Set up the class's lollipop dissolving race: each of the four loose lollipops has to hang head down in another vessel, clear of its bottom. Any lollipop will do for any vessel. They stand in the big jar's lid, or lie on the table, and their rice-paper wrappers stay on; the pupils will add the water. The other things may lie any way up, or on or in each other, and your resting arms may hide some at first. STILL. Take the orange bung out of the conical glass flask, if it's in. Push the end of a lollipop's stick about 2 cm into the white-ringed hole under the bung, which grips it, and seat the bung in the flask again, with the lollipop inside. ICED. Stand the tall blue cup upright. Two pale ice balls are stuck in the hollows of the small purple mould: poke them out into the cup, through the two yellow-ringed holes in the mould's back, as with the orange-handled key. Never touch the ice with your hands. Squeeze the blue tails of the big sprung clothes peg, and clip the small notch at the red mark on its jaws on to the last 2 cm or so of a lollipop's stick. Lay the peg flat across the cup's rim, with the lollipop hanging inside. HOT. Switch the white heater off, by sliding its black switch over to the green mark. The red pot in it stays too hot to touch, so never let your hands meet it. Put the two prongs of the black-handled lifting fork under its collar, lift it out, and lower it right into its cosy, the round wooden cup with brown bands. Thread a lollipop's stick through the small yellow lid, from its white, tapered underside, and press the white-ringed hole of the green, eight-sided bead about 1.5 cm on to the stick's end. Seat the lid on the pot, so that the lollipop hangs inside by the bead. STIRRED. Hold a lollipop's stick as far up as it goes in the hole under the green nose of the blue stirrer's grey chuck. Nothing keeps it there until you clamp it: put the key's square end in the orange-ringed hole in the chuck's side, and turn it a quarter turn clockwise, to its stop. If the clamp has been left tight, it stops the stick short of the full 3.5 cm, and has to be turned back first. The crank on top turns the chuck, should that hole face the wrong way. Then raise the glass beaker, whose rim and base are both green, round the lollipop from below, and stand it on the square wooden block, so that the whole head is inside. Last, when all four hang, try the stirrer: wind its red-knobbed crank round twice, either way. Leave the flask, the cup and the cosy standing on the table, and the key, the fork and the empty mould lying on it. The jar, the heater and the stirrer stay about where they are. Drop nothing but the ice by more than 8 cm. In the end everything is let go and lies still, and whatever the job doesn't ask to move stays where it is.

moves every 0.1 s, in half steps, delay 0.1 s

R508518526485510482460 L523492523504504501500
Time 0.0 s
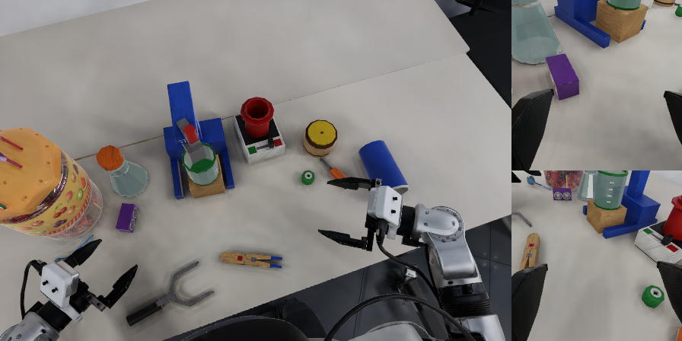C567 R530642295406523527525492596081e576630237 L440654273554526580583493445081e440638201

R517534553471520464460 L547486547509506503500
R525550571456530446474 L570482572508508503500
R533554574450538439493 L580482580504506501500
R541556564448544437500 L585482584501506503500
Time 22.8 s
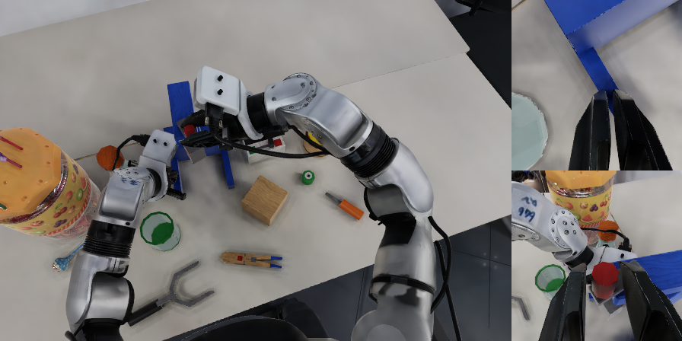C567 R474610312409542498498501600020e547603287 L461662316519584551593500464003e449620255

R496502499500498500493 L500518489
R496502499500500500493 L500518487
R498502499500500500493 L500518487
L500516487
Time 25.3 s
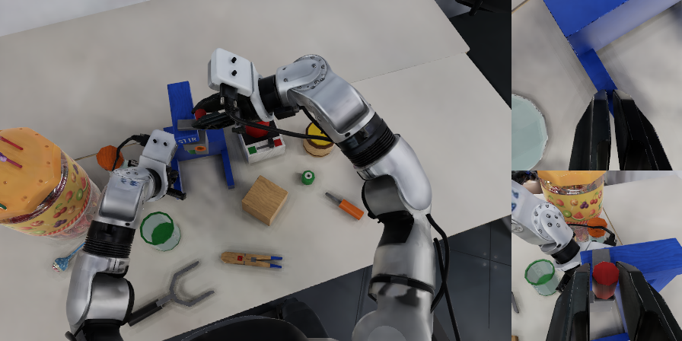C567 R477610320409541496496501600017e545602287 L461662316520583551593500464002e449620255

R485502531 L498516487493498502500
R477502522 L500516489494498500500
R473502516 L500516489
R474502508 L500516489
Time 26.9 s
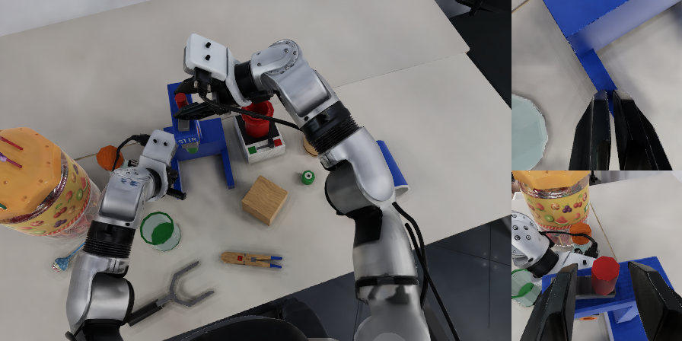C567 R470611326410543498498500600036e533599288 L461662316520583552593500464002e449620255

L500498489493498502500
L501478492493498502500
R519482500 L499448485
R540466500 L499422485
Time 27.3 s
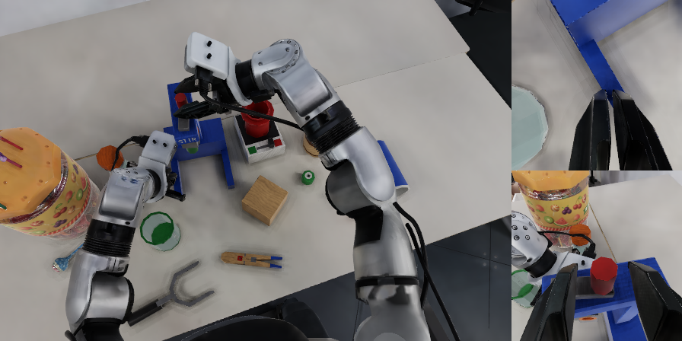C567 R470610326409542498498500600036e534598288 L460661314518586548594500465002e449618256

R551460501 L500410487505502498518
R546462497 L503418486503502497518
R527480497 L503446491503502497511
R513492498 L503470497
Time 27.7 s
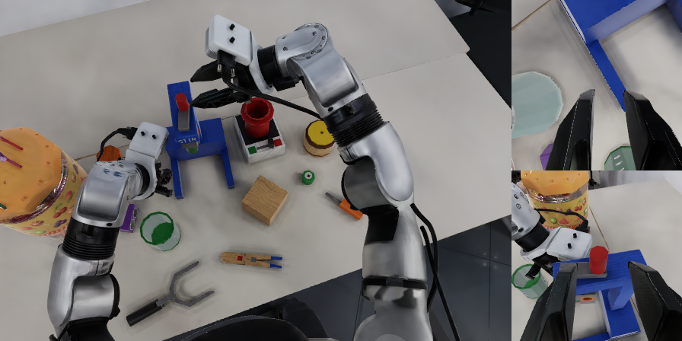C567 R478604327409541498498500600036e538596288 L459649311517586548594500466019e446614256

L506484502
L505488504
L504488506
L504488506
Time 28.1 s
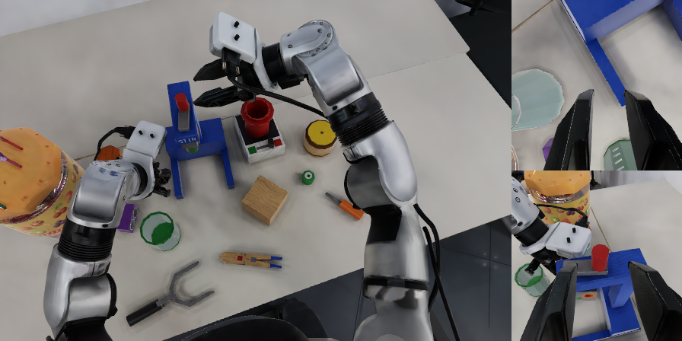C567 R478603326409541498497500600036e539595288 L459648311518586548594500465020e445613256

L504490506
L503492503
L501494503
hold
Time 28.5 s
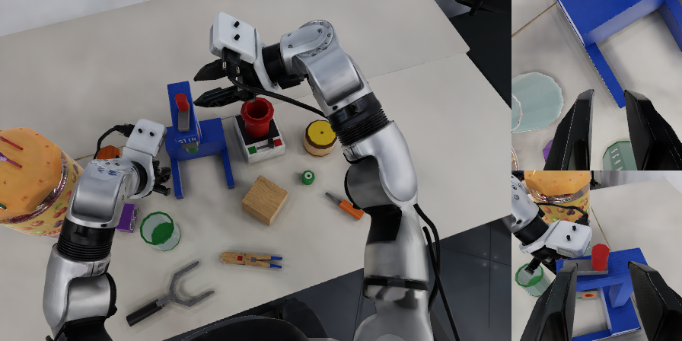C567 R478603326409542498498500600036e539595288 L459647311519585549594499465020e445613256

hold
hold
hold
R528524493499502502505 L481478482530506487522
R556546486500504506505 L464452466560510475522
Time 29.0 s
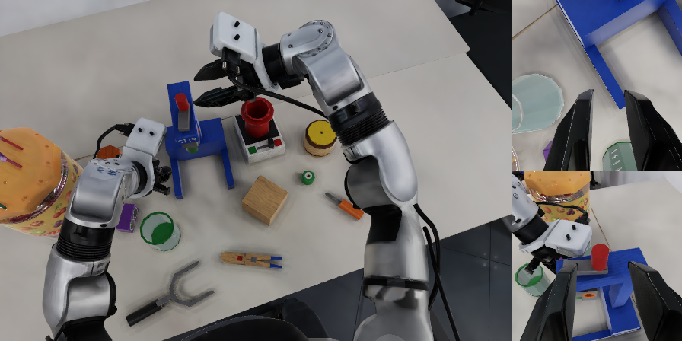C567 R479604326409542498498501600037e541596287 L459646311520584550594499465025e444615253

R578564477500506511500 L450418444589510471512
R573560469504504512500 L462388440602508471500
R577556468506506513500 L453374430601502475500
R577554468508510513500 L445366429598500476500
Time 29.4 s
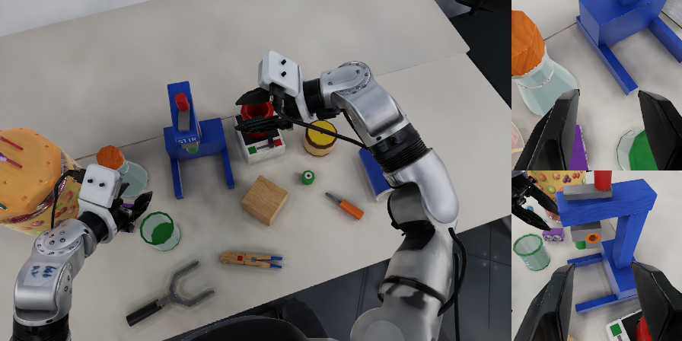C567 R495618324409541503505503600040e557606282 L449642298533553578593497463042e433629229

R580554467506514513500 L429370425595496479500
R580548467508514513500 L420382420590492480500
R581544465509516512500 L405398421587488483500
R583544464509520512500 L392416423583486481500
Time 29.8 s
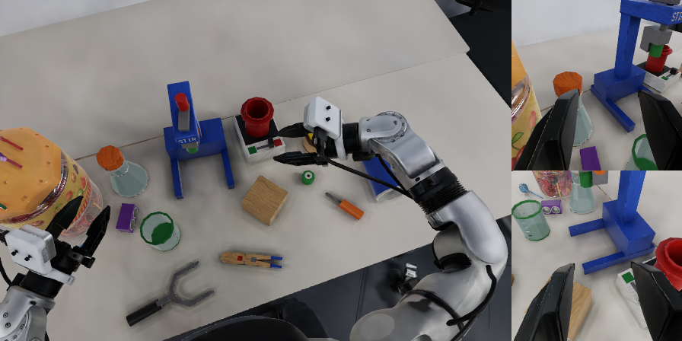C567 R511633317408538511514504599040e571611270 L438624286535499594594500465042e438639209

R585542460509522510500 L385434441577484481500
R582540462510524508500 L384446456574486478500
R585538460511526506500 L403458480561488479500
R587540459509528503500e525508424 L420474492545490482500
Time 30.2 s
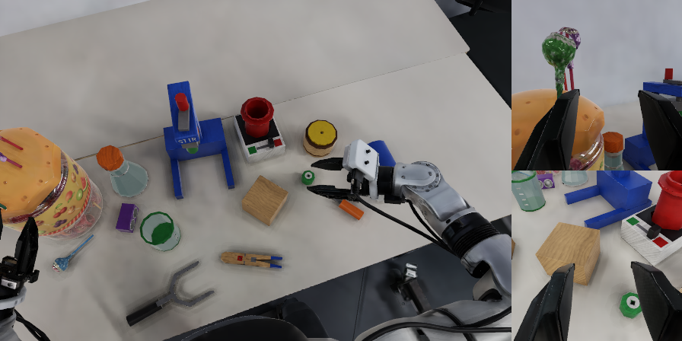C567 R527645309410537524527505596040e580612256 L420612278524451583596504474042e443643214

R592542457510530502500e519514424 L458496500521494489500
R595550456509532499500 L482508498506498494500
R595554460506532494500 L499512497
R595560462502532494500 L503508499
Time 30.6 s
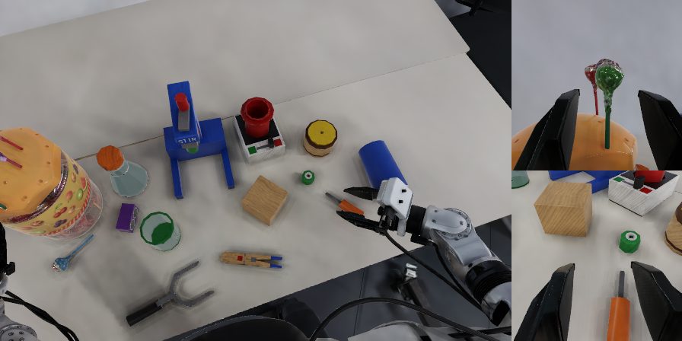C567 R543654300415534541544503590040e583614244 L412609278517437575598501479042e442642221

R583556471498526493500 L504506499
R571552475496522492500 L504506499
R546536478495514492500 L506504502
R526522482493508495500 L504502501
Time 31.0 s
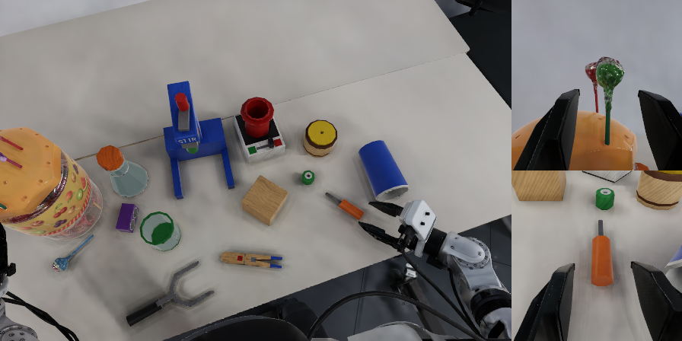C567 R555662297423535554557500582040e582619238 L412610278517437576598501478042e442642221

R512512483495502496500
R512510485494502498500
R510510484494502498500
R509510486494502498500
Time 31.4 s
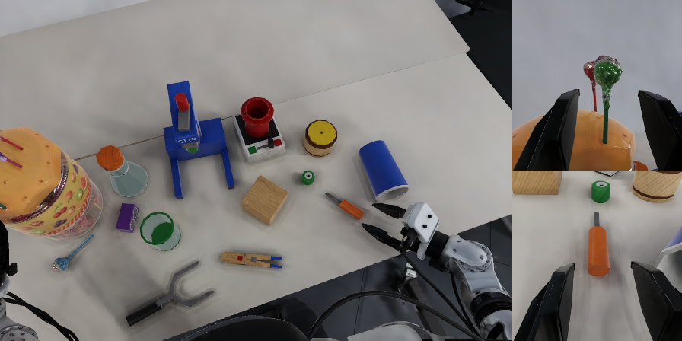C567 R556663297424536555558499581040e582620238 L412610278518437576597501478042e442642221

R508506490
R504504495
R503502497
hold
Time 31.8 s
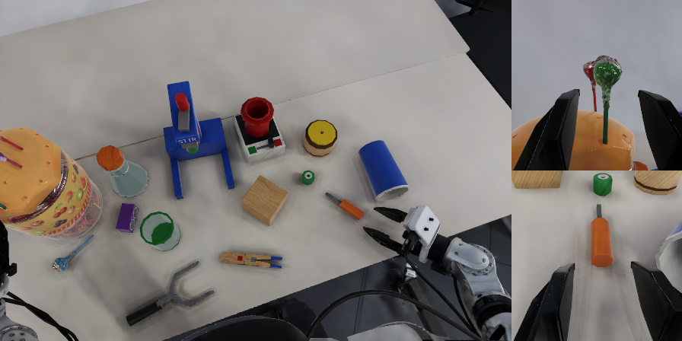C567 R557664296425537554559500581040e582619237 L412610278518437576597501478042e442642221

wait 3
R486508510 L505488517
R472516520 L509474535
R459522526 L509468539499500502500
R457524525 L508474537
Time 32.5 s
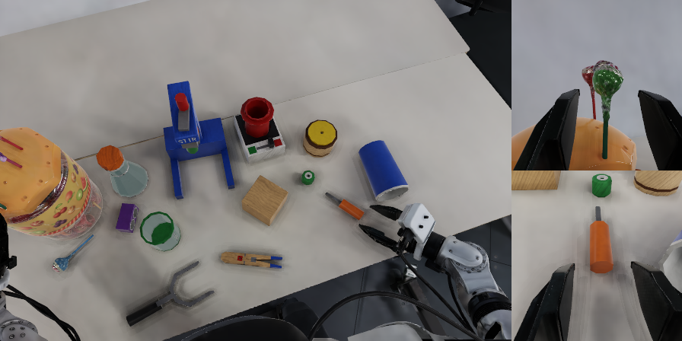C567 R554665298425537555559501581040e581621238 L413607281518437575597501477042e442641223

R463522519 L504488523
R471520515 L504496512
R482512508 L501500504
R490506503
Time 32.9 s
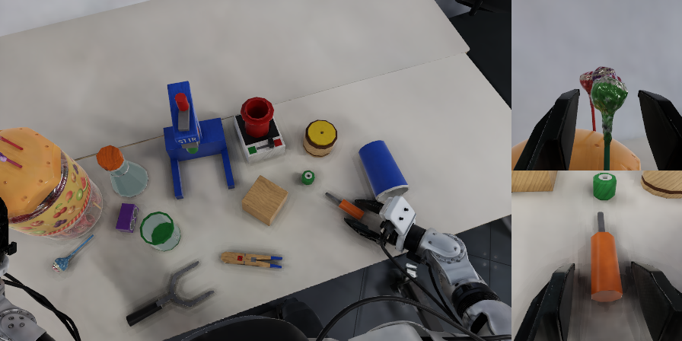C567 R549668301425537554559501581040e580623241 L414605285519438576597502477042e441640225

R497504501499498497460 L501500503499500502473
R497502501499498497460 L501500503499500502473
R496502499499498497474 L501500503499500502484
R498502499501498498482 L499500502500500500489
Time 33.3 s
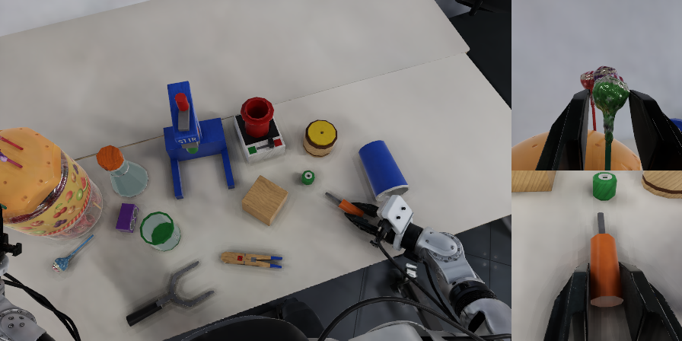C567 R548668302425537555559501581019e580624241 L414605285519438576597502477026e441640225

R498500499501498498482 L499498502500500500489
R500500500501500498482 L500498500500500500489
R500474500 L500472500
R498448499 L502446501
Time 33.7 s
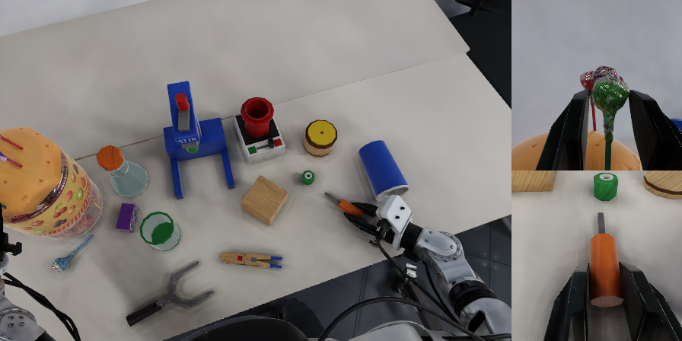C567 R548668301425538554559501581019e580623241 L414605285519438576597502477026e440640225

R479420511529490496490 L507424498500498511490
R456406529558482493490 L512414496503498520490
R431410539579474486490 L531456507498496546490
R415420541585470482490 L550492516494492570490
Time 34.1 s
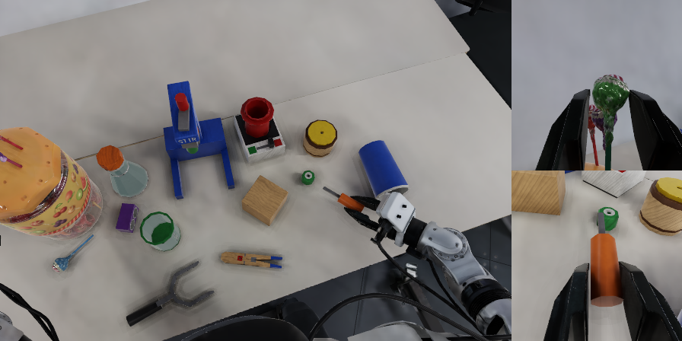C567 R544658303424533555553484583019e582618241 L415593285524441577597511479026e437636225

R401426545588468481490 L568526523493490589490
R396436539584468479490 L578542526492492593490
R395444537582470479490 L585554531494494593490
R396448535580472478490 L585560531494494593490
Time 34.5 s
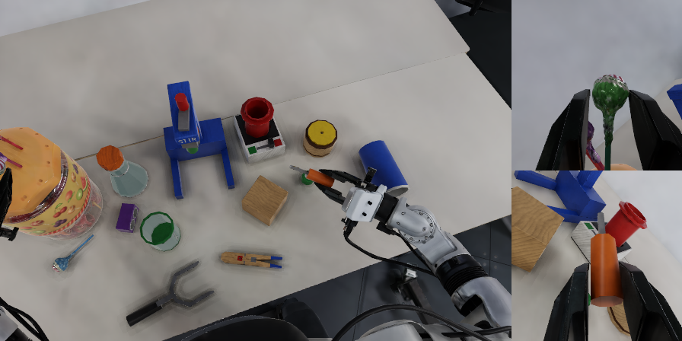C567 R527645311416515552533438571019e578624248 L426597289546462580580556480026e435633226

R397448533580472478490 L585570535495496596490
R395448530581474476490 L585574535495498596490
R401450528576476479490 L580582538498500595490
R406454525571478479490 L573586539498502595490
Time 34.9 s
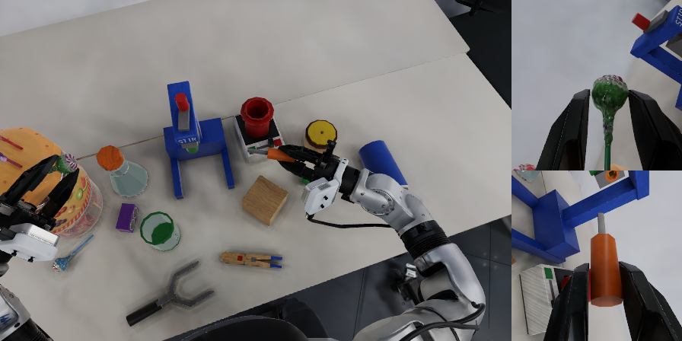C567 R509635318409503542513408536019e570629260 L439608295558496581537590478026e434632228

R423462519557482483490 L566590541498504593490
R436470513545484487490 L563592542498504593490
R462480505525490494490 L560596541499506591490
R480484501513494500490 L557594542501508592490
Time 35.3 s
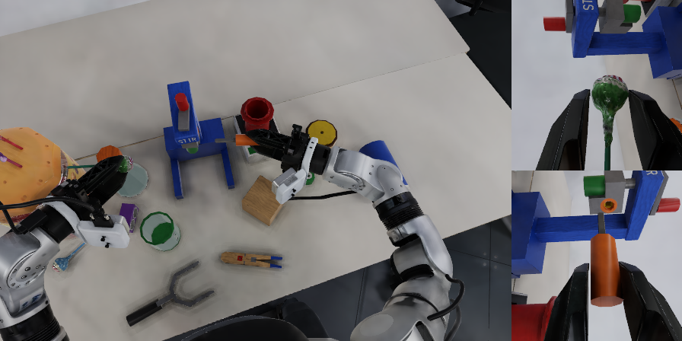C567 R496630321406502533500400505019e562629270 L450623302553530579481595476026e435632231

R491486497505498504490 L553596542501508592490
R491482497504498506490 L551596542503508592490
R491480497504498506490 L545594540503508592490
R492480497504496506490 L543592539503510592490
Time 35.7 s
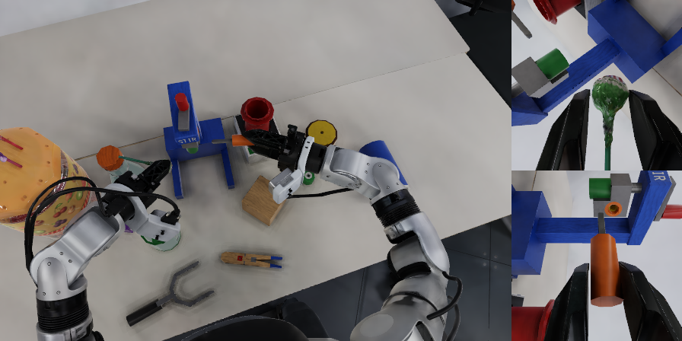C567 R495631321405503532498400502019e561629271 L460639309534556576431569479026e439632237

R494482498502498505490 L540588538505510591490
R496486499 L538588535508512590490
R499492502 L531576531507512581490
L524562528506514570490
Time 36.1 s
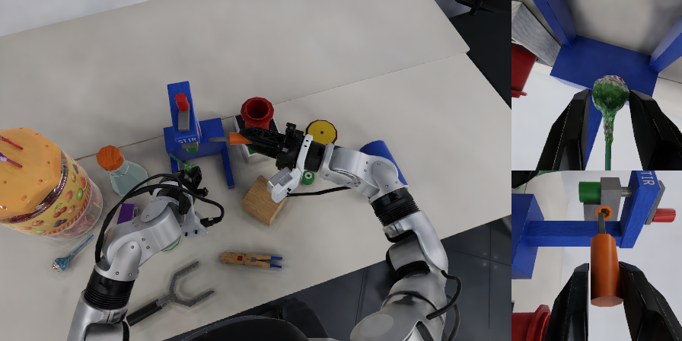C567 R494629321405500531500400501019e561629271 L468654314506566575403522488026e445633243

L515532518506508543490
L505512510504502518490
L502496507
L502492507
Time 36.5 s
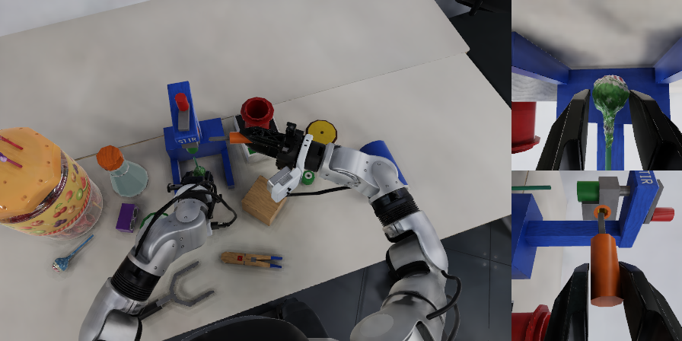C567 R494629321405500531500400501019e561629271 L470660316494565576400497494026e449633246

L504490508
L504490508
L502492507
L501492504
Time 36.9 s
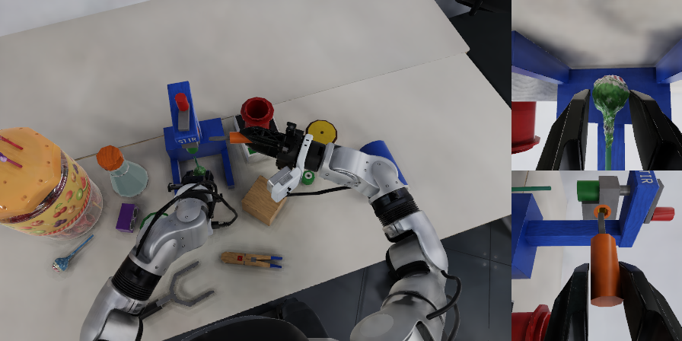C567 R494629321405500531500400501019e561629271 L470660316494564576400497494026e449633246

L499496502
hold
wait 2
L503490499
L503482499496500501490
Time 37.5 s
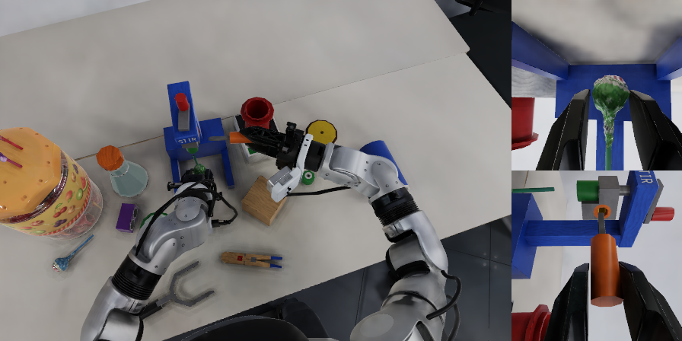C567 R494629321405500531500400501019e561629271 L470659317494563577400498493026e449632247

L501476496493500502490
L502478494491500501490e486470516
L503490492494502500490e486478510
L503502492
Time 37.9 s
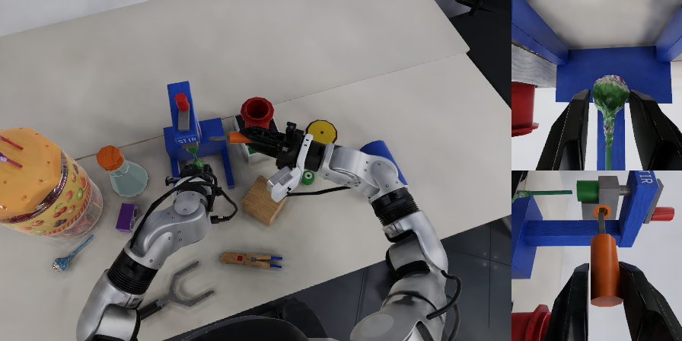C567 R494629321405500531500400501019e561629271 L470654317492565576400497493026e449630249

L503510492
L499506496
L499506496
L499504497
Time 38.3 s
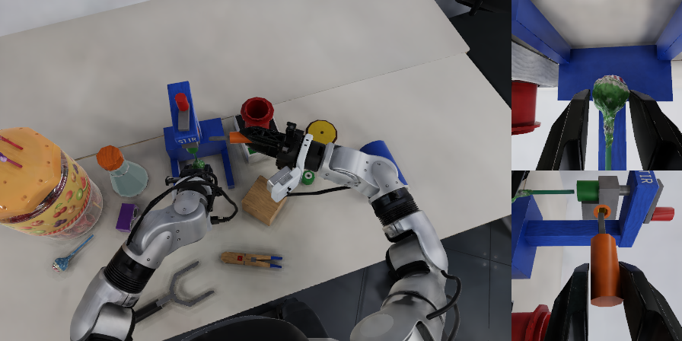C567 R494629321405500531500400501019e561629271 L471654317494566575400497494026e448629249

L499504497
hold
hold
hold
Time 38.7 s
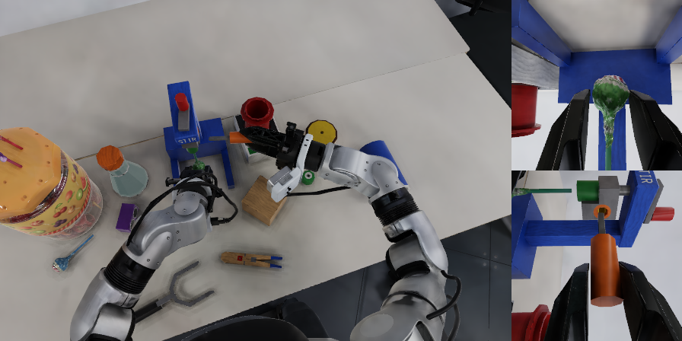C567 R494629321405500531500400501019e561629271 L471654317494566575400497494026e447629249

hold
R494498504 L500494500
R490498509502498501490 L500490500
R491500507 L500490500
R491506507 L501488503
